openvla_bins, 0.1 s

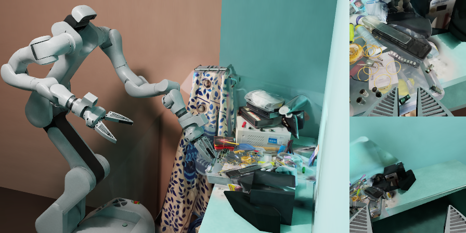R -219 63 1624, 87 47 -16, -43 55 -71, 119. L 173 193 1828, 55 83 -4, -55 33 -77, 30. Camera 916, 0 -94 -34

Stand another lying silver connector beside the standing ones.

128 128 128 128 128 128 252 128 126 128 129 142 132 65
